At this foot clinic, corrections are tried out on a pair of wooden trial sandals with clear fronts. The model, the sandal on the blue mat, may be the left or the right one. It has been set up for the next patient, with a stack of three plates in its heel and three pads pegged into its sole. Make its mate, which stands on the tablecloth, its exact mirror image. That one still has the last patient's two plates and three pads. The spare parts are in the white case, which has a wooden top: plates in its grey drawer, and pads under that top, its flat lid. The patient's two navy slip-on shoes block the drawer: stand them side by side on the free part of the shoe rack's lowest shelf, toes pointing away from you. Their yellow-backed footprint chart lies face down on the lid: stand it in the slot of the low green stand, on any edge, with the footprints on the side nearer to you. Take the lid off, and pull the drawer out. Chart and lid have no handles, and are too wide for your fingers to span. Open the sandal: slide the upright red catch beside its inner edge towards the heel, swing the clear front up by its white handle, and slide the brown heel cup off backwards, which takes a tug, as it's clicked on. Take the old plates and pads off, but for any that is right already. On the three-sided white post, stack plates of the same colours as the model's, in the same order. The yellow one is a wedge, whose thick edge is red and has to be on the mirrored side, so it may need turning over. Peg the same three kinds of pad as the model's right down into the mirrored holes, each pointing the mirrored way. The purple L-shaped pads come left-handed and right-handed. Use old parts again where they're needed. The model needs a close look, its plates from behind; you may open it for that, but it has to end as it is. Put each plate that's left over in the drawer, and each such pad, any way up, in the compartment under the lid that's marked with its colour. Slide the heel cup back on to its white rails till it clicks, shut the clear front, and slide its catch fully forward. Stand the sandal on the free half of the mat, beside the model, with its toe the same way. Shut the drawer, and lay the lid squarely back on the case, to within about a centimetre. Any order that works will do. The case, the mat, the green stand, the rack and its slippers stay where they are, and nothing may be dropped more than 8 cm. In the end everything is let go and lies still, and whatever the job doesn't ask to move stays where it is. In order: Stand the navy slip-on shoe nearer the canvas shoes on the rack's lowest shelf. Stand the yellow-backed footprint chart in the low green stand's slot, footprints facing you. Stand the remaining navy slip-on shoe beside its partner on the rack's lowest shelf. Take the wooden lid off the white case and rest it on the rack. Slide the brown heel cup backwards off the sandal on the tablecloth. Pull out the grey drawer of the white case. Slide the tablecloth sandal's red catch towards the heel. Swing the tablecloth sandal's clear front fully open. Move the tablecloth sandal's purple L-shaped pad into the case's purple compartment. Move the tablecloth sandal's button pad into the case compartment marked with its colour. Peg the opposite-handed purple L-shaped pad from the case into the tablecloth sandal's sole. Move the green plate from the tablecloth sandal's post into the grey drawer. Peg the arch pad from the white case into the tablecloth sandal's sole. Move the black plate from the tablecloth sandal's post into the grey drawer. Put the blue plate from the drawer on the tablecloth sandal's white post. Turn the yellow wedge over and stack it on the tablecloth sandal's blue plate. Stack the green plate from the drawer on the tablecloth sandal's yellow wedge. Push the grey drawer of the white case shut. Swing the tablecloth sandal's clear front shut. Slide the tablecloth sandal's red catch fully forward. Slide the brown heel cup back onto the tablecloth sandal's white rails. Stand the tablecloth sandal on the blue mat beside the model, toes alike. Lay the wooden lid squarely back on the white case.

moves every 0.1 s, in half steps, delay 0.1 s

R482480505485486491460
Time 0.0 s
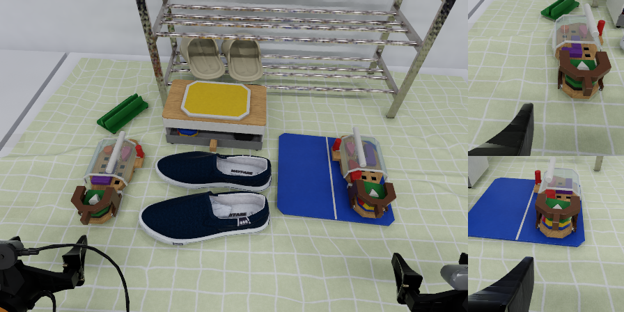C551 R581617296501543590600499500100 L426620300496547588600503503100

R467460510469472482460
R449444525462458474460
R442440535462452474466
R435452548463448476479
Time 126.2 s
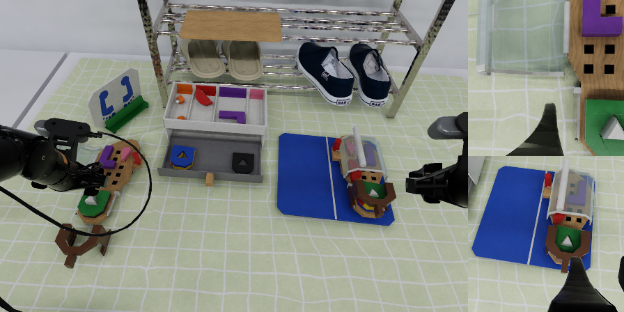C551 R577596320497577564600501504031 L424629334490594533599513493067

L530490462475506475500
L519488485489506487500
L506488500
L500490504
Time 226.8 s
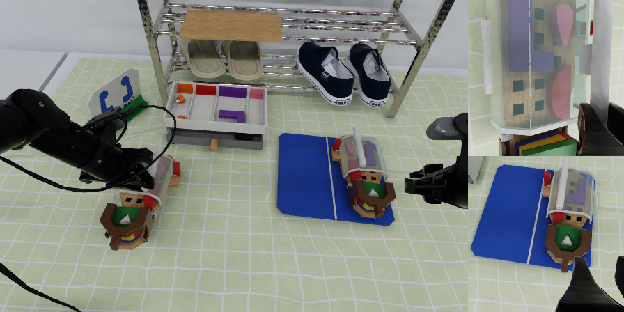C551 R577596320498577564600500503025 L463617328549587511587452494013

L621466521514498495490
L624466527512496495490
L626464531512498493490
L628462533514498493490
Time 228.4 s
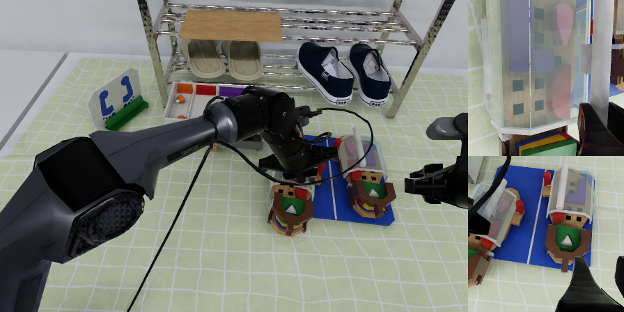C551 R577596320498577564600500503025 L539623339546589506588455484013

L537440588513482487490
L525442581511482487490
L509442560511486489490
L498440540509490489490
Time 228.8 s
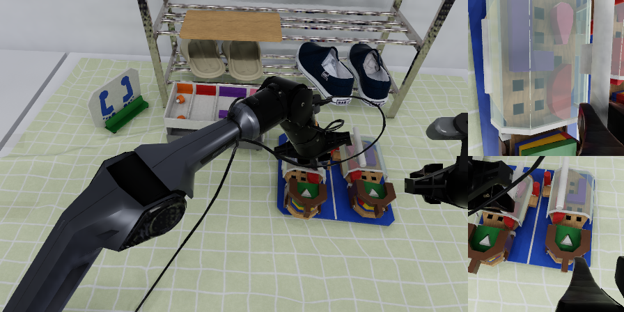C551 R577596320498577564600500503025 L546624349547588510588454488013

L496440526510492491490
L495440522510494491490
L495440522509494489490
L495440522509494489490
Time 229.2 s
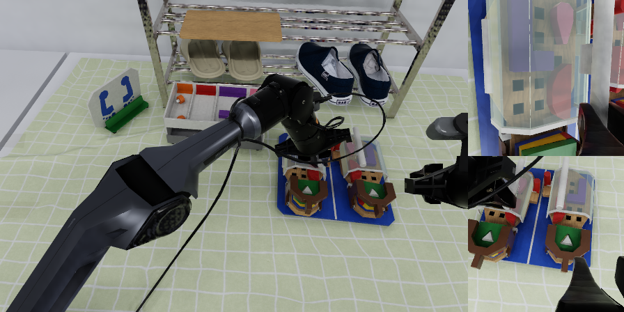C551 R577596320498577564600500503025 L547624350547588510588454489013

L495444520510494491490
L499448516510496491490
L503458510510500493490
L506472504506500494490
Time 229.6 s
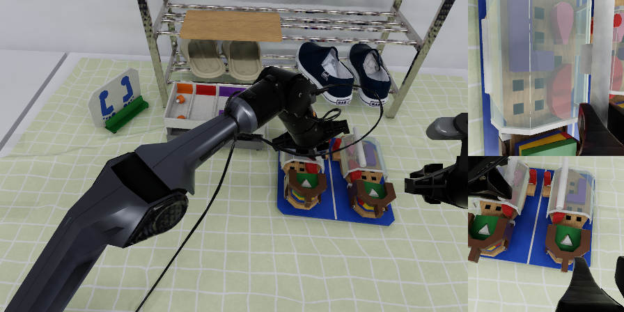C551 R577596320498577564600500503025 L545620353548587514588453491013

L506488502
L506500500
L504504500
L504504502
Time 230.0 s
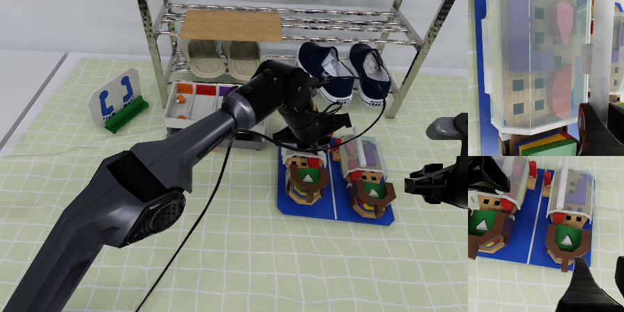C551 R577596320498577564600500503025 L545617353549586515587452491013

L502504500
L500504498
L500504498
L500504500
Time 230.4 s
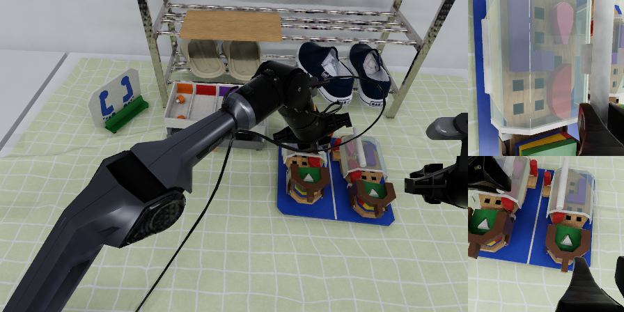C551 R577596320498577564600500503025 L545618354549586516587451491013

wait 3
L504516504
L508534508502502498490
L508540508
L506542504
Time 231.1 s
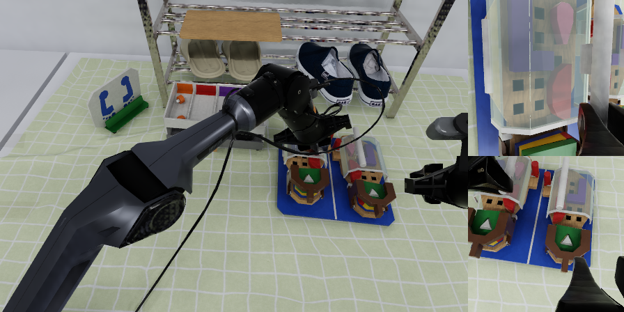C551 R577596320498577564600500503025 L546620354550585516586451489013

L502536500
L502530500
L502520500
L502510500
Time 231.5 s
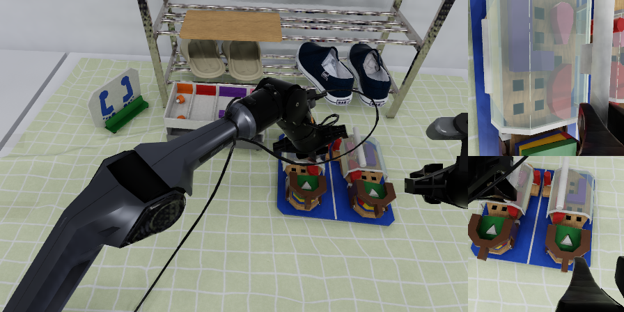C551 R577596320498577564600500503025 L546625354550585516587451489013

L500506500
L500506500
L500506498
L500506498
L500506498
L500506498
L498506500
L498504500
L498504498
L500504498
L500504498
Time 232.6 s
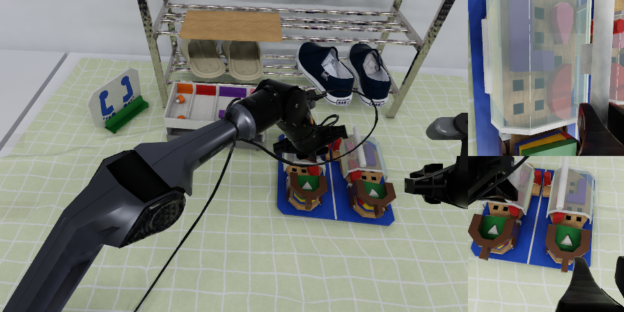C551 R577596320498577564600500503025 L547625354551585516586450489013

L498504500498500502516
L498504500498500502516
L500504498498500502512
L496522494496500504500
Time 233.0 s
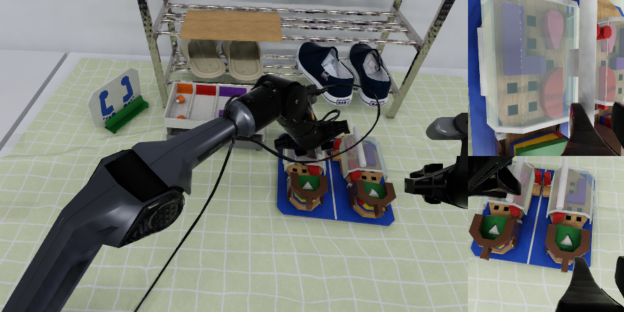C551 R577596320498577564600500503025 L547622355553583518585448488027

L494534492494500506500
L492536494492500508500
L479508489494500506500
L467480484494500504500
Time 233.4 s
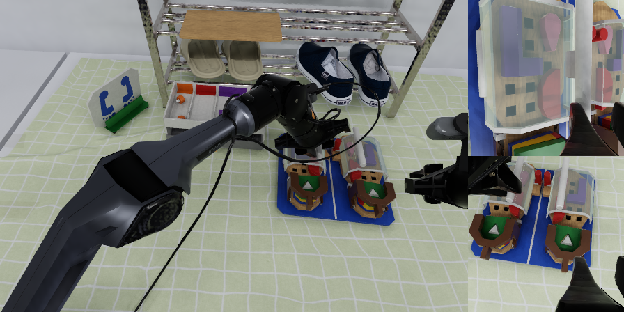C551 R577596320498577564600500503025 L547622355553583518585449488027

L463470492508506508500
L464462506522514507500
L459458522543522512500
L450456535557528517500
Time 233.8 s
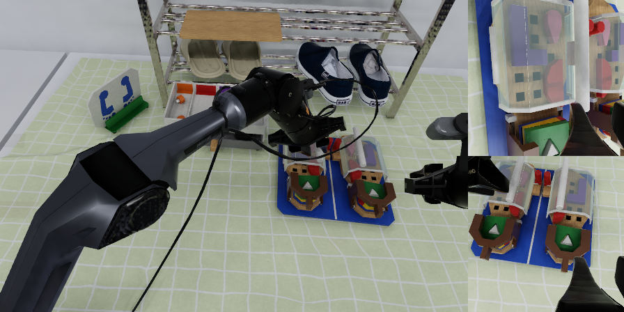C551 R577596320498577564600500503025 L543617353552583519585451482027

L441450548569534522513
L435446556575536524513
L428446566580536529506
L422448573582536533500
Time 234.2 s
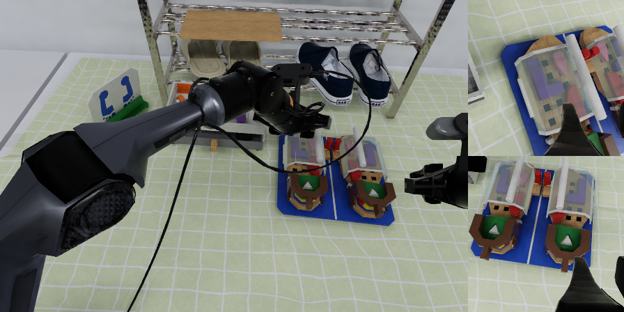C551 R577596320498577564600500503025 L534610359549578539583472451039

L418450579582536539500
L417452581583534541500
L417454581583532545500
L419458581581530549500
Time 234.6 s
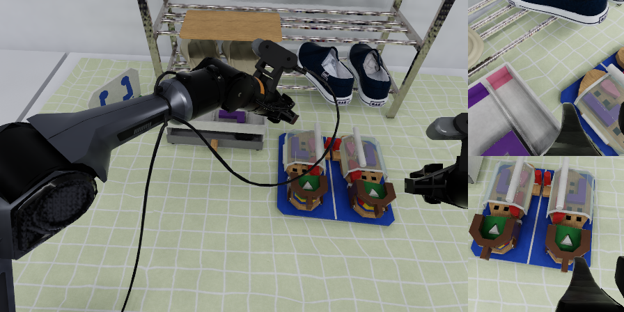C551 R577596320498577564600500503025 L520603372546565561571514431039

L422462579579530554500
L426464576579530556500
L432466572577528558500
L436468570575528558500
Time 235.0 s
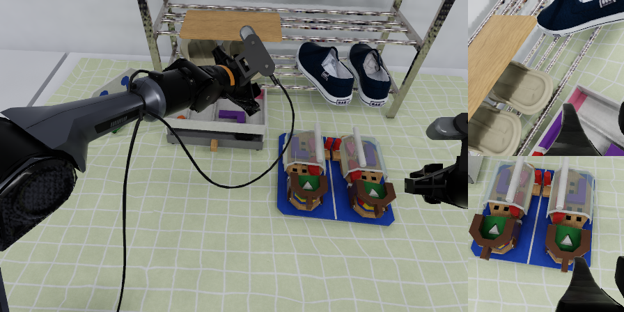C551 R577596320498577564600500503025 L507598385542547577548561437039

L444474567576526560500
L452484567574526562500
L458494565572522562500
L462496562567520558500
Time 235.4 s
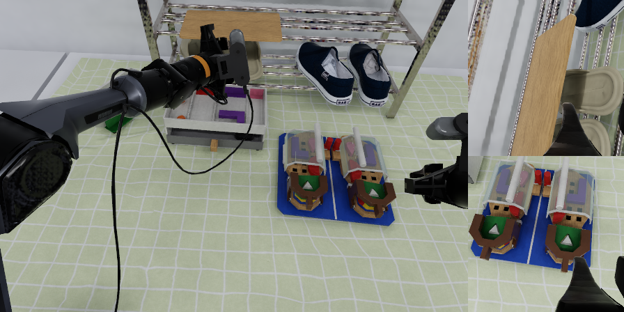C551 R577596320498577564600500503025 L497593397544526586514593465039

L478494539546514539500
L493494518525510521500
L502496506510504507500
L508498502
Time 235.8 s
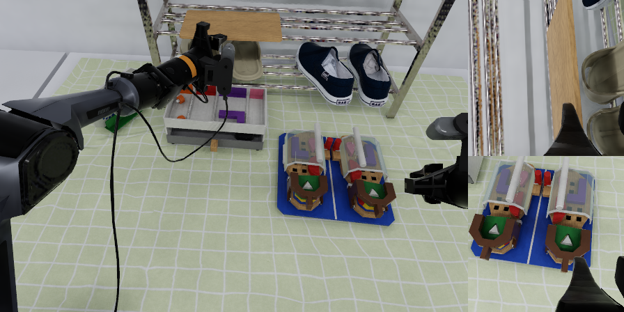C551 R577596320498577564600500503025 L492593404546515588492599487039

L506502500
L506502500
L506502500
L504502500
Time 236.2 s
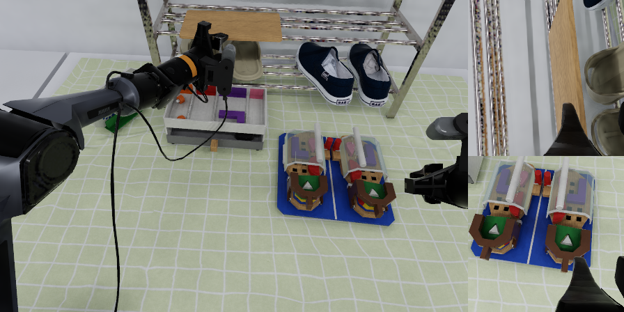C551 R577596320498577564600500503025 L492593404546514587490599489039

hold
hold
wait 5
L503496524506500496500
L507494548510500491500
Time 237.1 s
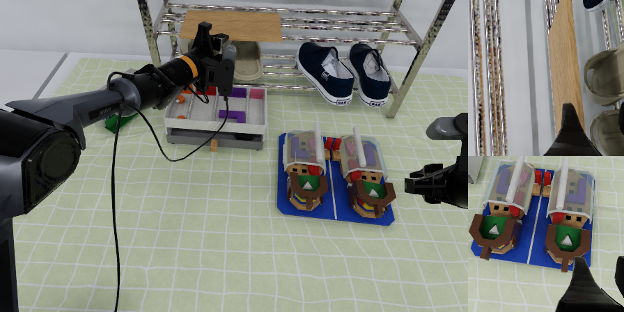C551 R577596320498577564600500503025 L493593405547513587491599490039

L508494566513500489500
L504496574513498487500
L497500550510498491500
L490502527
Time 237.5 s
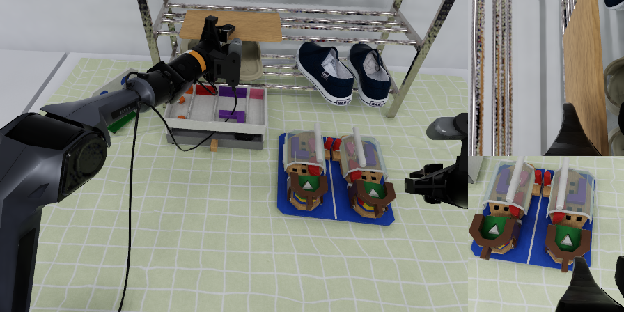C551 R577596320498577564600500503025 L496592414548504588497600497039

L488500509500498500460
L488498505500498500460
L488498505500498500476
L488498505500498500494
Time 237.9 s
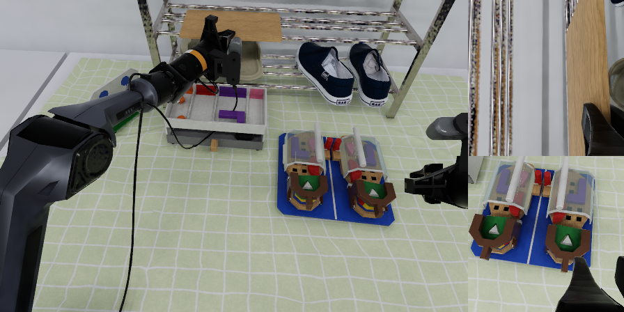C551 R577596320498577564600500503025 L496592416548502588499600499006

L490502503498498500495
L490502503498498500495
L492484498496498502495
L496466492494500504495
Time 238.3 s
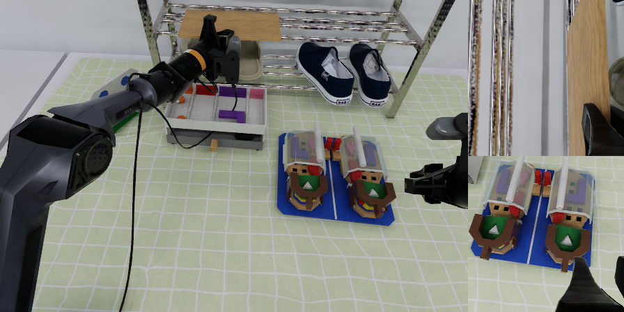C551 R577596320498577564600500503025 L496592416547502588499600498006

L496462466490500507495
L497462444488500509495
L501472452492500506495
L506478472
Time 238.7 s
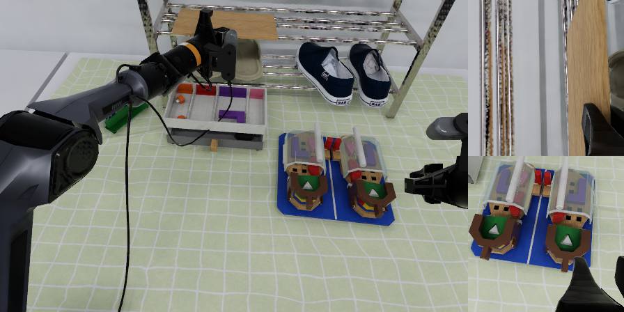C551 R577596320498577564600500503025 L493589412546510588495600491006

L515482485
L515484487
L515482487
L517482489
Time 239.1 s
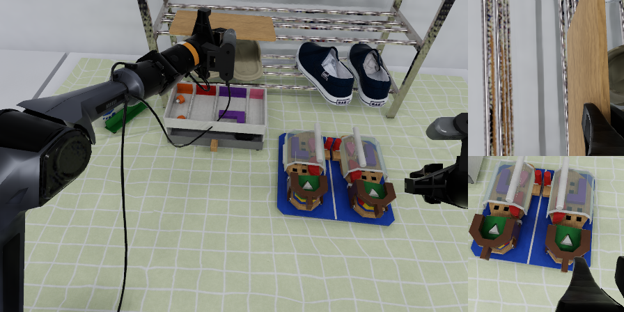C551 R577596320498577564600500503025 L492589411545512589494599490006

L514484491
L510486493
L504490498
L500494500
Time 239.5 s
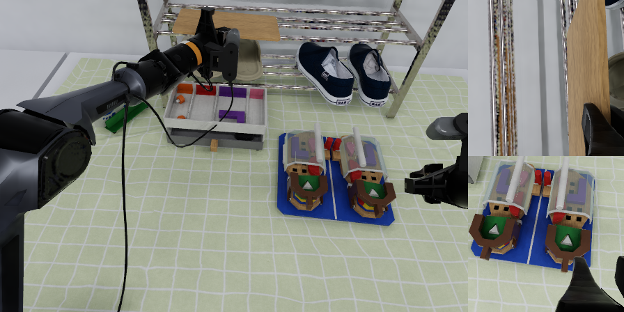C551 R577596320498577564600500503025 L494587409546511588494599491006

hold
hold
L509474479510506495495
L520452457518512491495
L525476418521518487495
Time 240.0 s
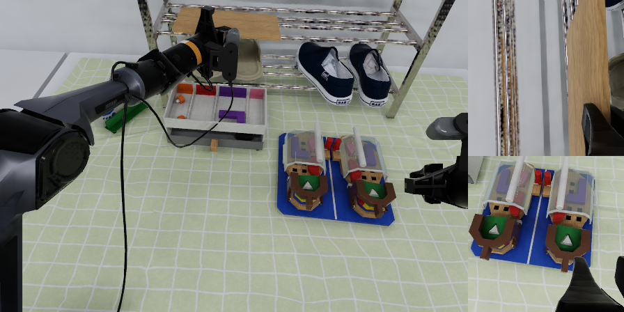C551 R577596320498577564600500503025 L495586408547509588494600492006

L528508388519520485495
L509548373517512489495
L487574373514504491495
L461592388508492498495
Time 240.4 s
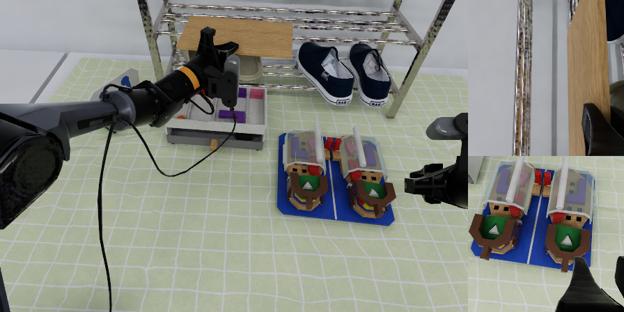C551 R577596320498577564600500503025 L498589389557499582500600501006

L448602403504486504495
L452600431500486506495
L461596454498488508495
L477582477498492506495
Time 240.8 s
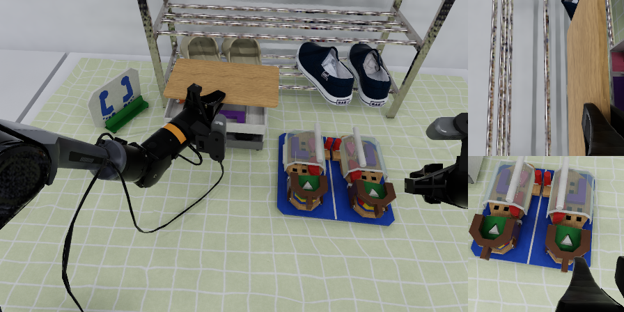C551 R577596320498577564600500503025 L491605373553500585498600501006

L487578489498496504495
L494554496
L496530498
L496514498
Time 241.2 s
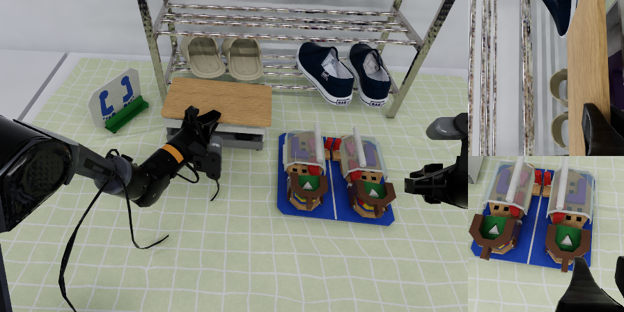C551 R577596320498577564600500503025 L489614371551502586496600500006

L496510498
L494512498
L494512498
L496512500
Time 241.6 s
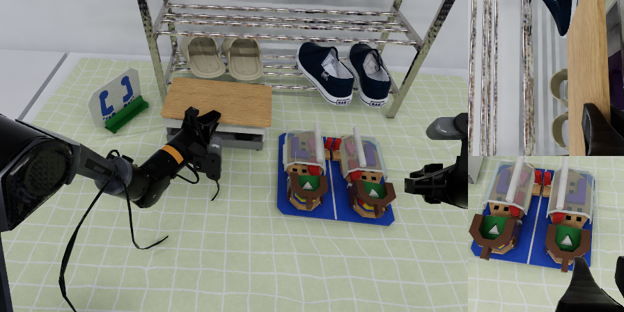C551 R577596320498577564600500503025 L489615370551501586496600501006

L496510500
L498504500
hold
hold
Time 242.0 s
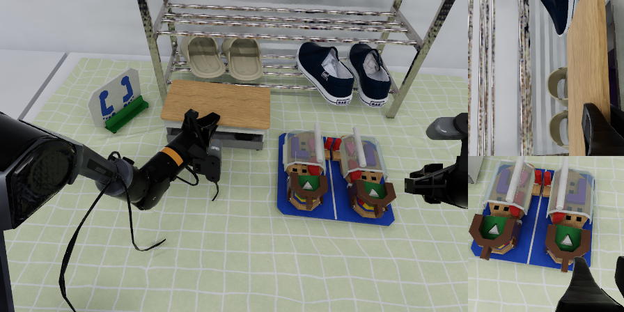C551 R577596320498577564600500503025 L489616370551502586496600500006

hold
L496510502500498500495
L494522506498496502495
L494530506496496502495
L496532504494498502495
L498518502
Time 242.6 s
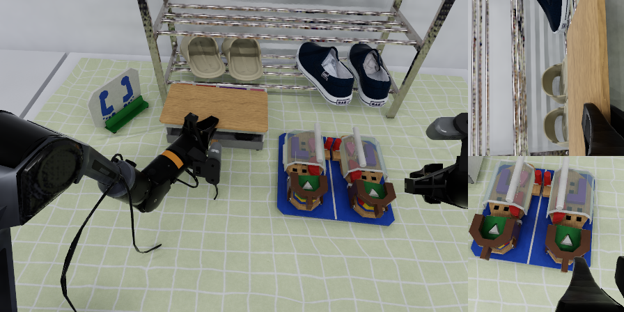C551 R577596320498577564600500503025 L488619371549503587495600499006

L500508502
L500506502498500502521
L500506502498500502521
L500508502498500502514
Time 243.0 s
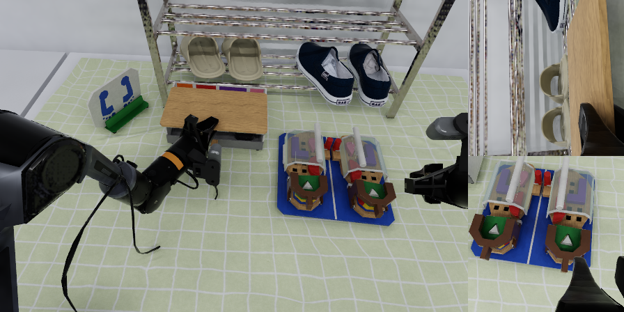C551 R577596320498577564600500503025 L488620371549503587495600499018

L500508502
L500508502
L500506502
L500506502
L499508484494500502500
L498510466490500505500
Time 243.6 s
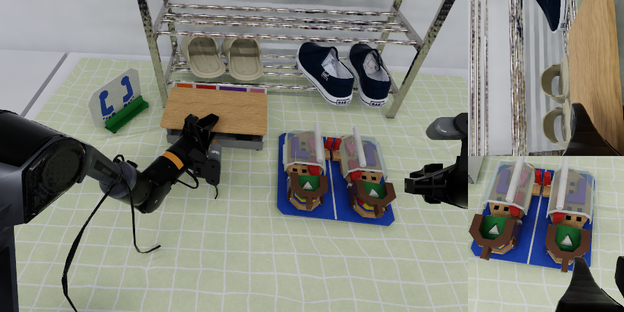C551 R577596320498577564600500503025 L488620371549503587495600499025

L497512452488500507500
L499506446488500507500
L498504462479498481475
L497504478469494456475
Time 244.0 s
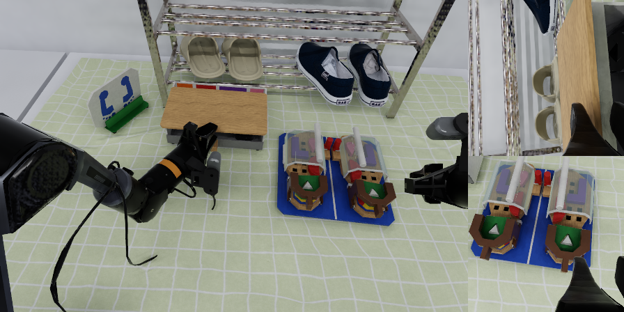C551 R577596320498577564600500503025 L488621365549509587493600493018

L497504488454490425488
L501500490444488403500
L503500490438486389500
L503500490435486384500
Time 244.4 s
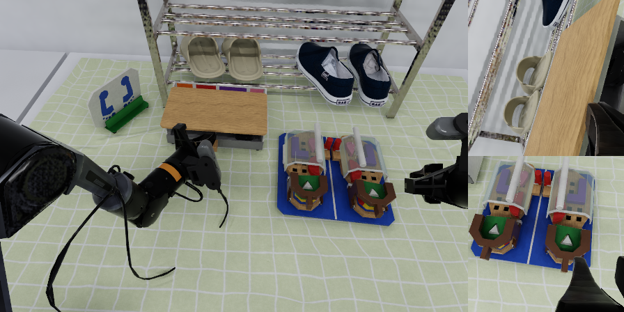C551 R577596320498577564600500503025 L488622363547512588533590470000

L501504490433484384500
L501506490435484386500
L501506490442488401500
L502506492451490415500
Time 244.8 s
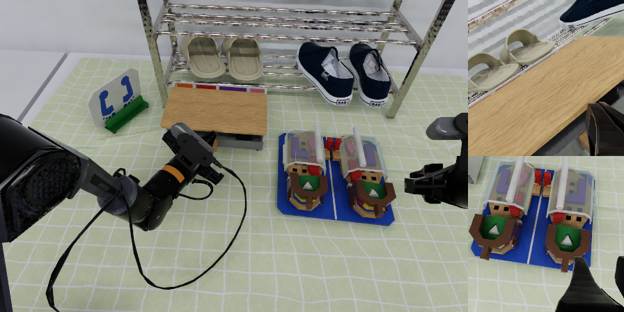C551 R577596320498577564600500503025 L488622362545514588580538453000

L502506492469494448500
L502506492483498475500
L502506492492500492500
L502506492
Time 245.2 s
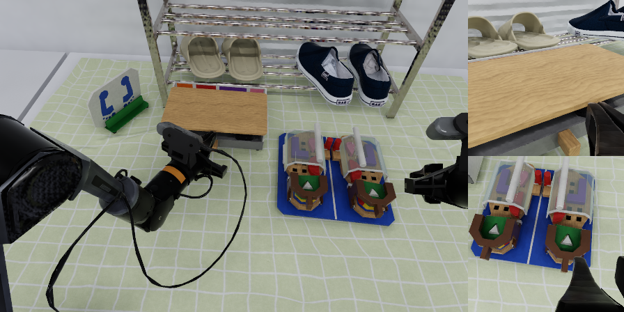C551 R577596320498577564600500503025 L489622362545515588589506454000

L502504492
L502504492
L502502494
L502500496
